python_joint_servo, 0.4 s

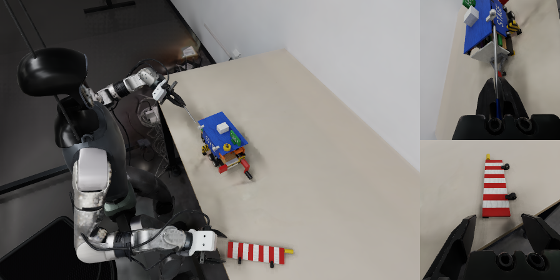R joints 22 -27 -21 -17 52 30 -16, 246 -348 24, 79 -37 -49, -50 -85 -16, 59. L joints -12 50 6 -2 5 -16 -65, 315 164 124, 57 -64 -51, -70 -5 -72, 4. Camera 117 -545 792, 26 58 -77, 92 -40 0
right.servo_j([0.384, -0.473, -0.371, -0.293, 0.905, 0.517, -0.283])
right.gripper.move(0.059)
left.servo_j([-0.212, 0.871, 0.108, -0.042, 0.083, -0.271, -1.140])
left.gripper.move(0.004)

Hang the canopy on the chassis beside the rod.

right.servo_j([0.319, -0.465, -0.340, -0.180, 0.854, 0.466, -0.240])
right.gripper.move(0.060)
left.gripper.move(0.000)
